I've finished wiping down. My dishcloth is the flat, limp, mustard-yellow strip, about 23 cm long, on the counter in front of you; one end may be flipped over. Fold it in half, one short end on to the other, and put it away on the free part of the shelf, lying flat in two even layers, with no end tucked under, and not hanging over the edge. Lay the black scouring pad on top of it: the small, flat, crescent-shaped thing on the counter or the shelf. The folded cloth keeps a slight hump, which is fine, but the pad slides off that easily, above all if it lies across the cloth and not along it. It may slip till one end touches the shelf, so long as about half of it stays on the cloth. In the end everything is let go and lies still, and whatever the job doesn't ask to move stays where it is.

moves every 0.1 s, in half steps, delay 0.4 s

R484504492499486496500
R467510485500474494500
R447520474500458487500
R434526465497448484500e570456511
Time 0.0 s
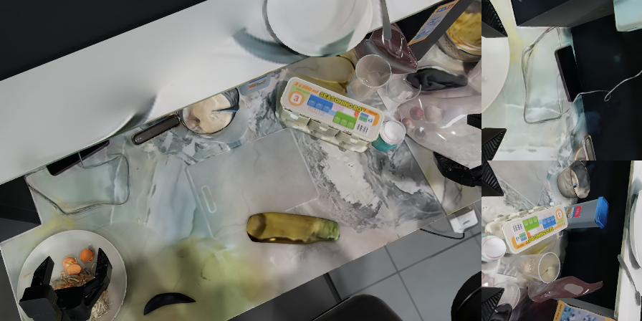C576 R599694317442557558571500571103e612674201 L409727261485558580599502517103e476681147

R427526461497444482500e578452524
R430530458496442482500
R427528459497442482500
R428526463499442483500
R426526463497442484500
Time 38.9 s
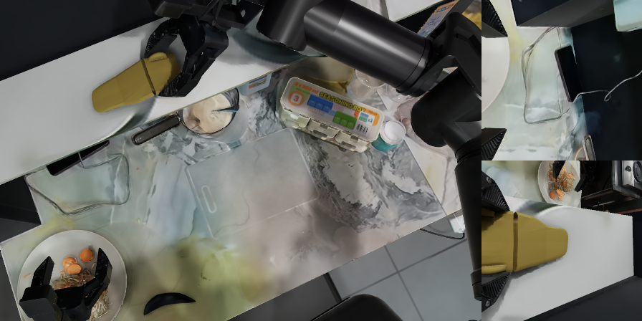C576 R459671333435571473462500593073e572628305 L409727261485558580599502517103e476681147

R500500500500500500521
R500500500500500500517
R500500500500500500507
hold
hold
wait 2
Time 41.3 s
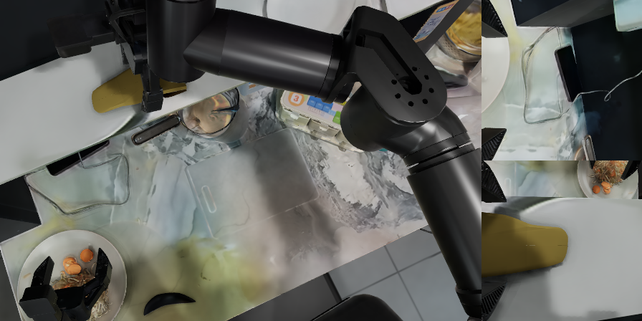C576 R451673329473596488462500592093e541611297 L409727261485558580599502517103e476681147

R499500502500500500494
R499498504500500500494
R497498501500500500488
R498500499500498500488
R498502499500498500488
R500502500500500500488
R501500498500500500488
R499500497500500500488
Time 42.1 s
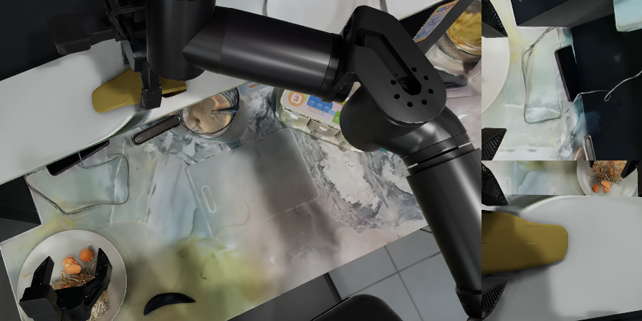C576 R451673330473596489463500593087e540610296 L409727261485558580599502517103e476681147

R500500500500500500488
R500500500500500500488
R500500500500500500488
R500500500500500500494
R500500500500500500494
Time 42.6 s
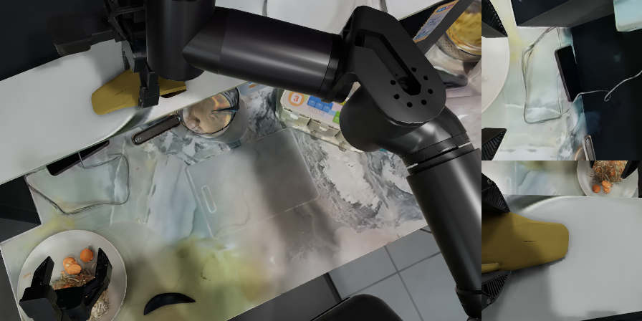C576 R451673330473596489462500593069e540610296 L409727261485558580599502517103e476681147

R502490501500500500495
R502480501500500500506
R507466504
R511458506
R520458511
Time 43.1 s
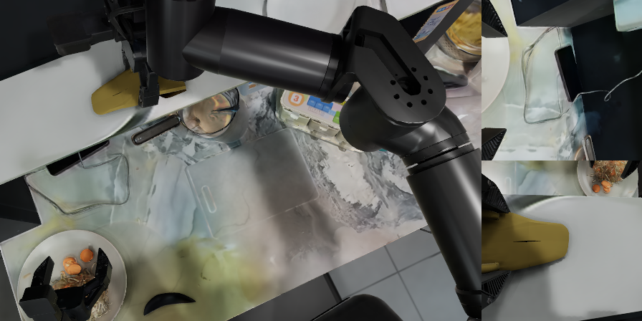C576 R451673330473596489462500593068e540610296 L409727261485558580599502517103e476681147

R525462513
R533470515499500502500
R537474516
R540482518
R539486515
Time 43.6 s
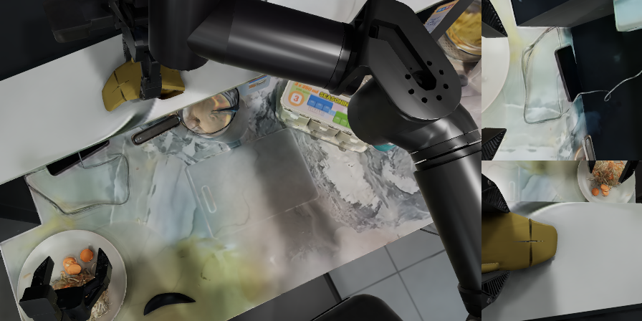C576 R454665331473596488462500592068e543607297 L409727261485558580599502517103e476681147

R539494515497500509500
R539496515494500517500
R541508516491500520500
R536514512491500520500
R532520511487500525500
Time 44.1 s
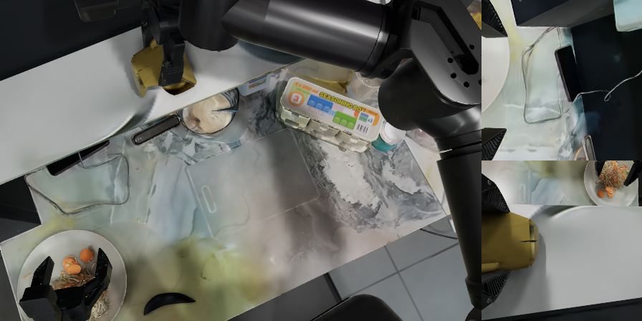C576 R463660335471595488462500592068e553605301 L409727261485558580599502517103e476681147

R527522507485500533500
R527530507485500533500e573578501
R523536506484500530500e561578493
R513528500485500527500
R512524502488502523500
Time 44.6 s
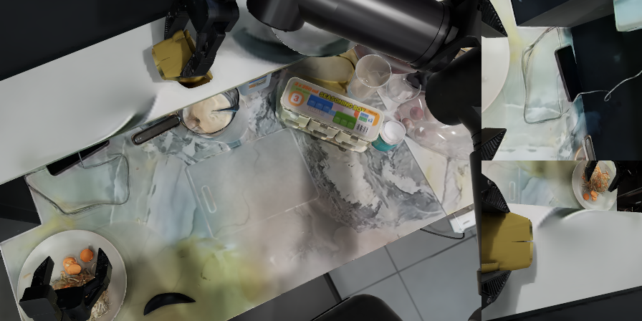C576 R471661339452586481462499592068e571613306 L409727261485558580599502517103e476681147

R508518501492502518500
R506516500494500513500
R501508498496498507500
R502504501
hold
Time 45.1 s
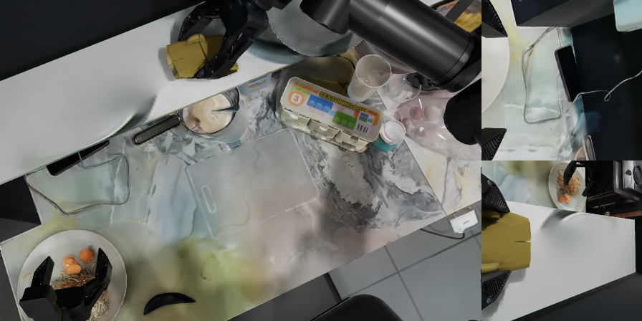C576 R475667340433569473462500593068e584627305 L409727261485558580599502517103e476681147

hold
hold
R499500497500500500524
R501500498500500500524
R501500498500500500519
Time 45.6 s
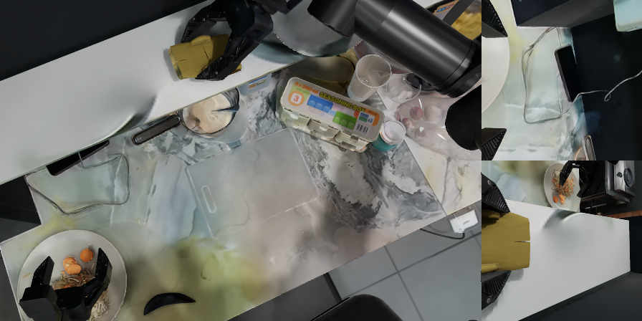C576 R476668340430566471462500592068e586630304 L409727261485558580599502517103e476681147

R500502500500500500508
hold
hold
hold
hold
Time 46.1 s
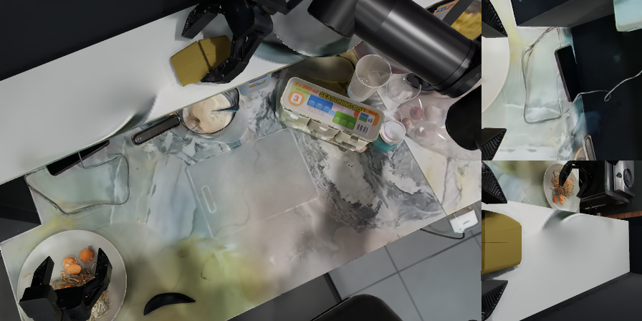C576 R475668340430565471462500592091e586630304 L409727261485558580599502517103e476681147

R515502507505500491500
R529506514508500484500
R542502520509500478500
R549504525511500474500
R538500519511500480500
R523498514507500485500
R513498506503500492500
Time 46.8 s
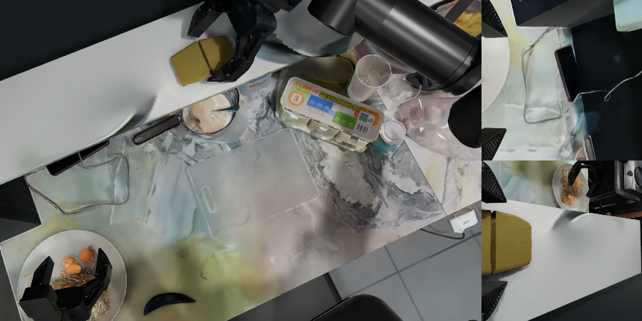C576 R478670341434570472462500592092e586629304 L409727261485558580599502517103e476681147

R503496503
hold
hold
R498498499499502504495
R495498496497502508495
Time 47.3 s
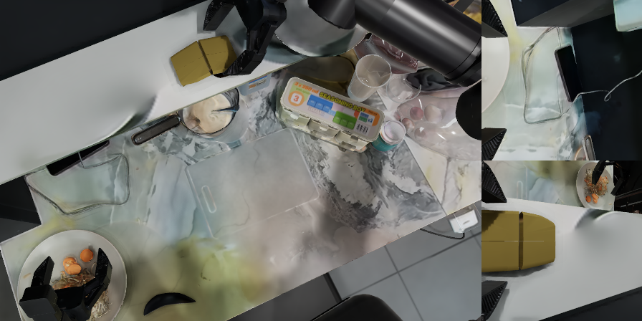C576 R486671345446581477462500592092e586623305 L409727261485558580599502517103e476681147

R496502494497502509495
R494502494497500509495
R497500497498500506495
R498500499499500502495
R500500500500500500495
R500500500500500500495
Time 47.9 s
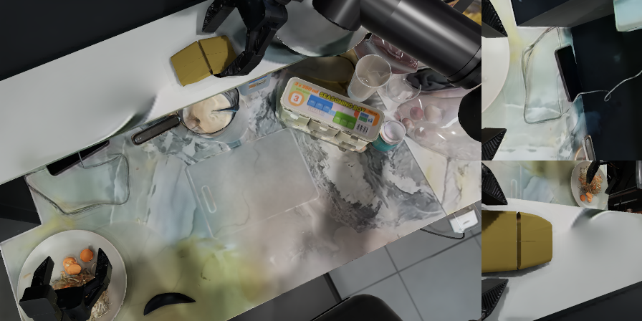C576 R485670344442578477463500593087e587625305 L409727261485558580599502517103e476681147

R500500500499500502495
R500500500499500502495
R500500500500500500495
R500500500500500500495
R499500502500500500495
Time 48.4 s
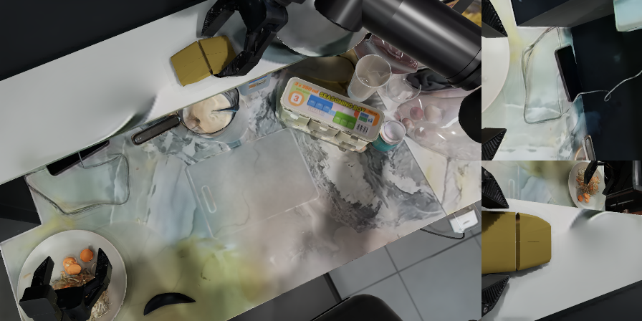C576 R485670344441577476463500593080e588626305 L409727261485558580599502517103e476681147

R500500500500500500495
R500498500500500500495
R498498499500500500495
R500500500500500500495
R500500500500500500508
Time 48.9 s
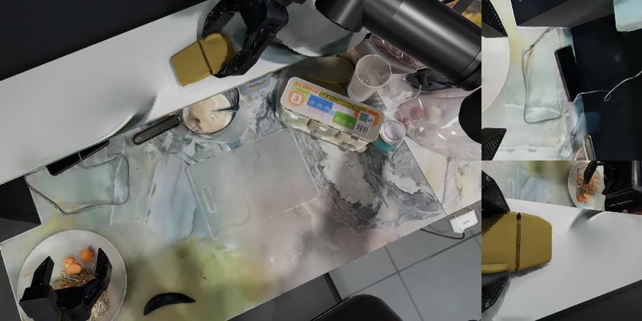C576 R485671344440577476463500593074e588626305 L409727261485558580599502517103e476681147

hold
hold
hold
R500492500502500494500
R500484500504500489500
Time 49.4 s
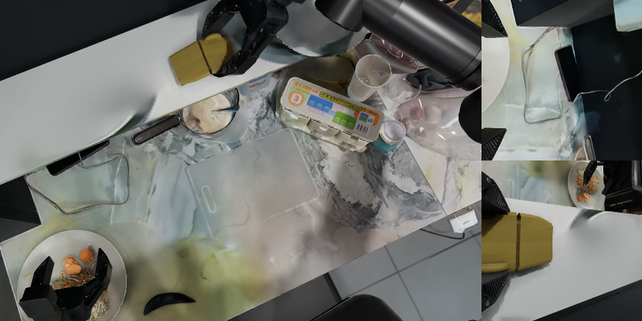C576 R485670344440577476463500593072e588625305 L409727261485558580599502517103e476681147

R496470499508500482500
R494460498511500478500
R487452496512498477500
R483454494512498477500
R477456494512498477500
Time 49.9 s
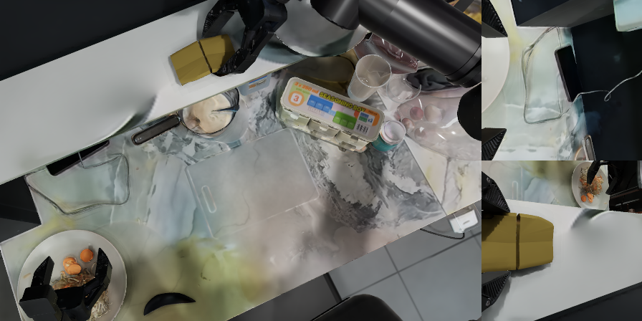C576 R486669344445580477463501593072e586623305 L409727261485558580599502517103e476681147

R475460494509500478508
R469464492508500484500
R467466491508500488500
R467476491506500487500
R466482489506500489500
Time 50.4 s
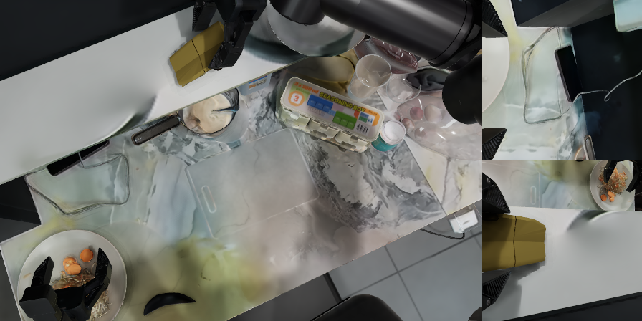C576 R483661343462591484463501593071e575612306 L409727261485558580599502517103e476681147

R473490493504500493500
R478494495504500495500
R490496499
R496496499501500498508
hold
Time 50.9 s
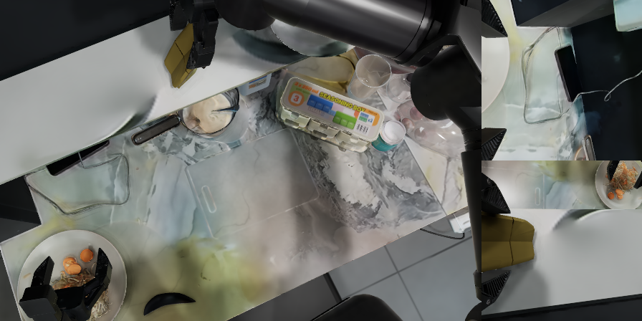C576 R474654339474596489462500593070e561603304 L409727261485558580599502517103e476681147

hold
hold
hold
hold
hold
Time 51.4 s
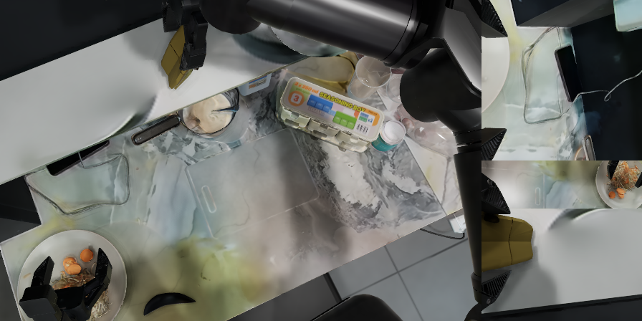C576 R473654339476597490463500593069e557602303 L409727261485558580599502517103e476681147

hold
R509502503499500504500
R520502509498500506500
R532510513495502509500
R536518512494500511500
R536528512494500513500
R532532511493500515500
R529536508492500518500
R525538506489500522500
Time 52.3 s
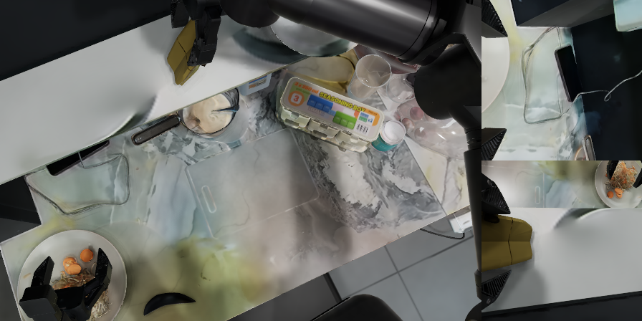C576 R477654341472595489463500593069e564604304 L409727261485558580599502517103e476681147

R520542504488500523500
R516546503488502523500
R511542499489502522500
R509540499489500520500
R505530497492500516500
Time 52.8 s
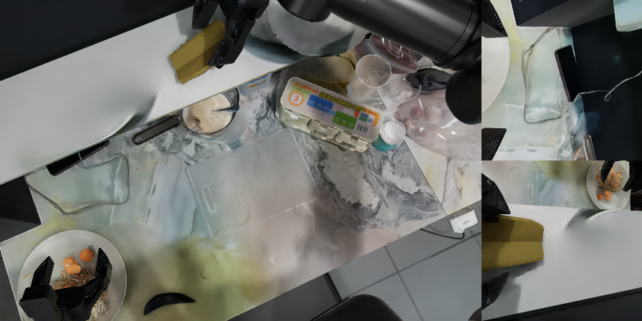C576 R483660344459590484462499593069e577612306 L409727261485558580599502517103e476681147

R504526499494502513500
R503516497496500505500
R503512497
R503508499
R503508499
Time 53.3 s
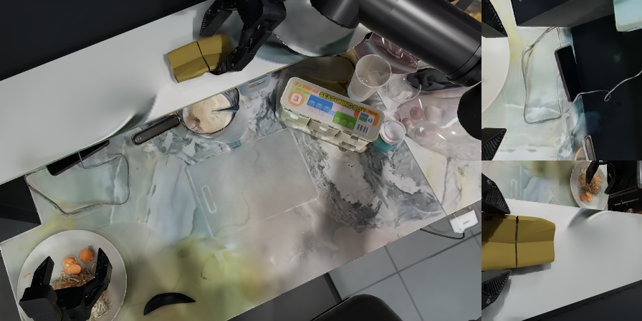C576 R485668344442578477463499593069e587624305 L409727261485558580599502517103e476681147

R503508499
R503508499
R503506499
R501506498
R501504498
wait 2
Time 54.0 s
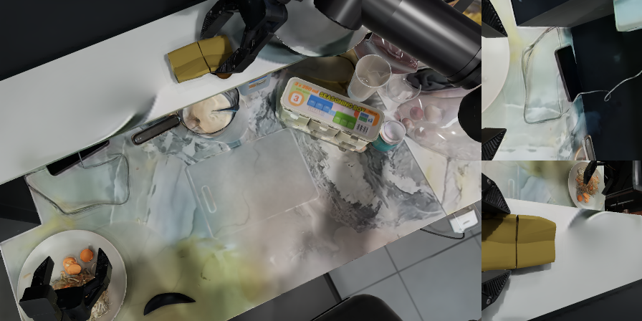C576 R485669344441577476462500593070e588625305 L409727261485558580599502517103e476681147

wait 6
R500500500500500500520
R500500500500500500520
R499496502500500500516
R499494502501500503506
R499494504
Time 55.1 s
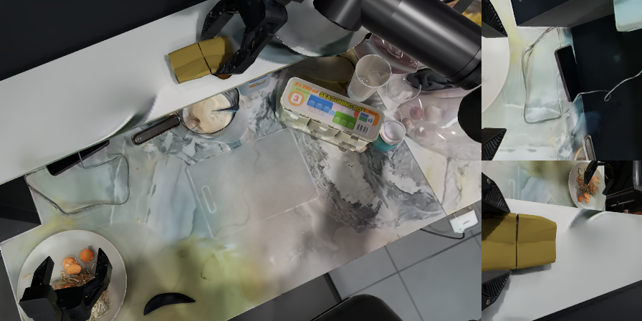C576 R485670344441577476463500593072e588625305 L409727261485558580599502517103e476681147

R499494502
hold
hold
hold
hold
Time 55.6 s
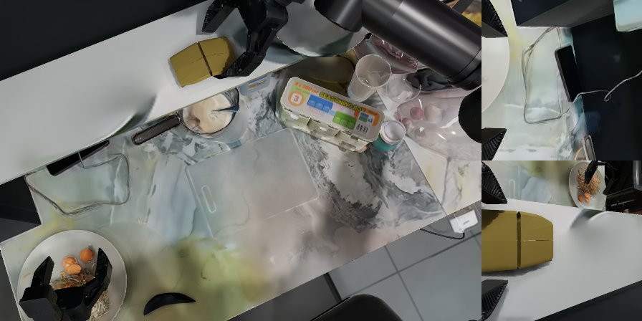C576 R485670344441577476463500593090e588626305 L409727261485558580599502517103e476681147

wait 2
R498502499496500507500
R495504496493498515500
R499512497492500516500
R499512497493500515500
R501510498496500507494
R500508500497500501494
R500504500500500500488
R500502500500500500488
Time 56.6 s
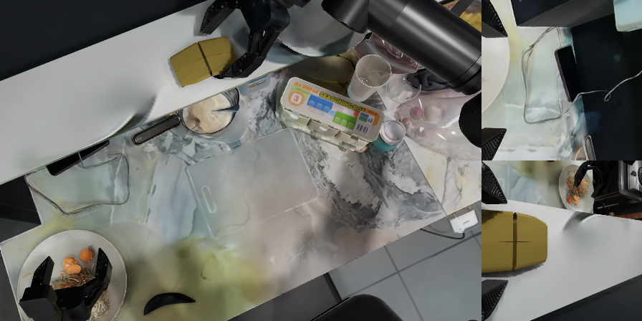C576 R484670343434570473461500592090e590629304 L409727261485558580599502517103e476681147

R499502497500500500488
R499502497500500500488
R501502498500500500488
R500504500500500500488
R500504500500500500494
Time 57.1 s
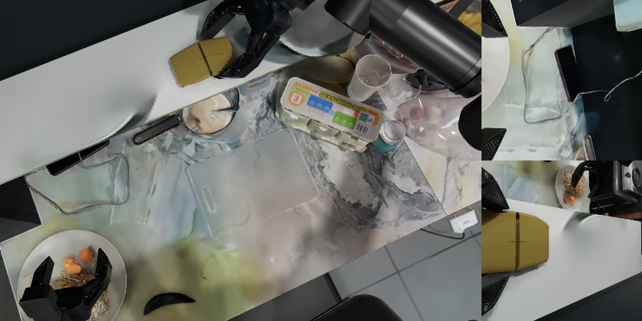C576 R484671343432568472461500592077e590630303 L409727261485558580599502517103e476681147

R500504500500500500494
R500502500500500500494
R500502500500500500504
hold
R498490499
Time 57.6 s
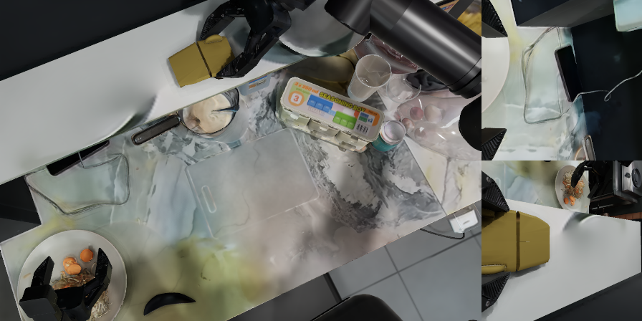C576 R484671343432568472461500592073e590630303 L409727261485558580599502517103e476681147

R494478498
R491468497
R491470495
R487470494
R485470493
R479464493
R479462493
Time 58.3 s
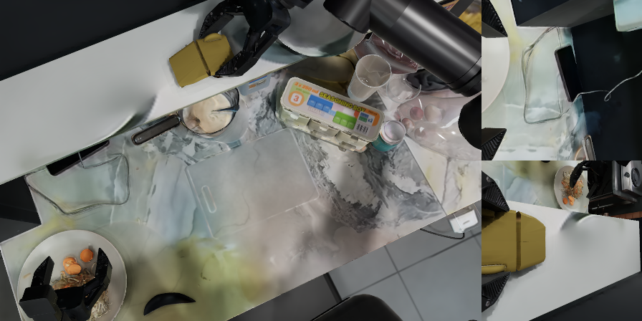C576 R483669343433568472462501592073e590629304 L409727261485558580599502517103e476681147

R480464491
R487474494
R493484496
R498490499
R498490499
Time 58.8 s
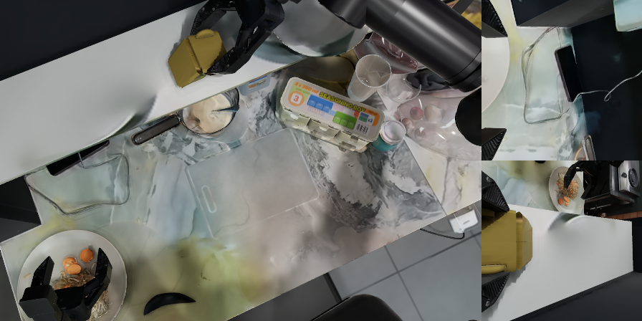C576 R480664342433568472462501592073e588627304 L409727261485558580599502517103e476681147

R498492499
R498496499
hold
hold
hold
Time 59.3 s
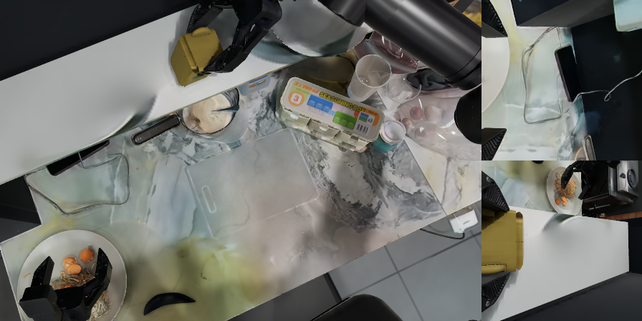C576 R479662341432568472461500592073e587626305 L409727261485558580599502517103e476681147

R487484496
R472472489
R454450480
R442440477
R431438473
R427444473
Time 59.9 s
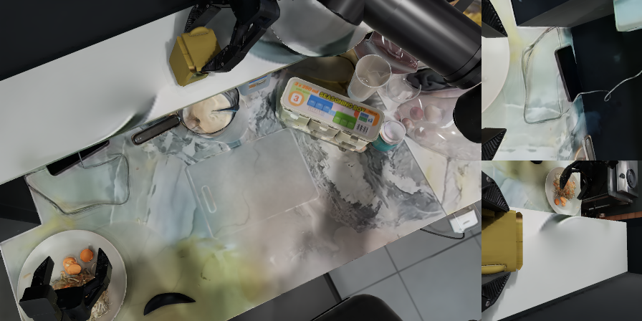C576 R477660340432568472461500592073e585625305 L409727261485558580599502517103e476681147

R418460468
R411470464
R408486461e416498487
R408494461e413500482
R405498456
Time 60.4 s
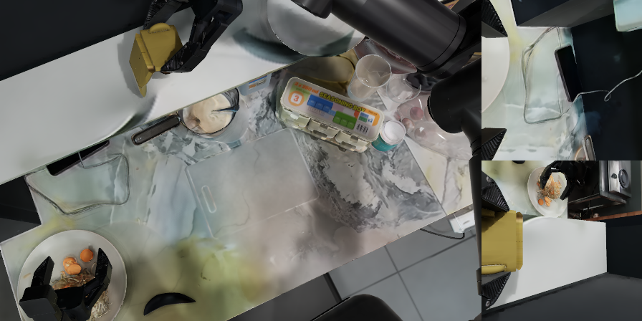C576 R462647334432568472461500592073e573619306 L409727261485558580599502517103e476681147

R406502460
R406500460
R408506461
R474524489
R539538517
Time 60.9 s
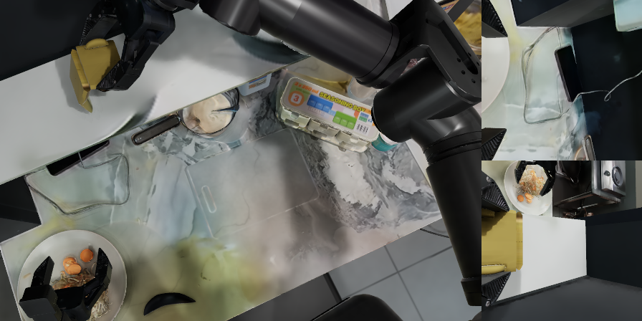C576 R438644324432568472461500592073e554617302 L409727261485558580599502517103e476681147

R579548541
R583546536
R580546533
R576548532
R571554528
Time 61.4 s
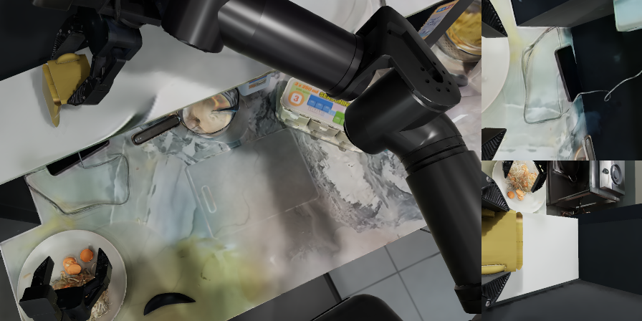C576 R429646320432568472461499592073e545617299 L409727261485558580599502517103e476681147

R567558527
R558558521
R553558520
R542552514
R536548512
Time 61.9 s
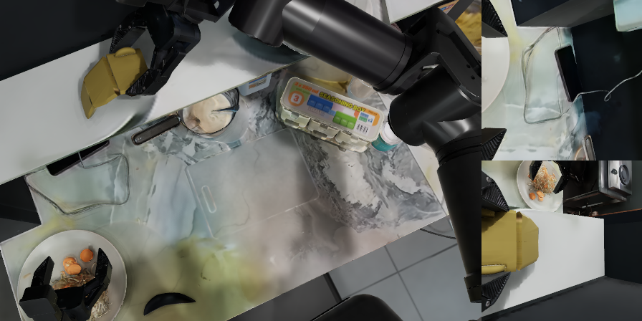C576 R450658329432568472461499592073e564626304 L409727261485558580599502517103e476681147

R523534506
R518526504
R508516501
R506510502
R502506501
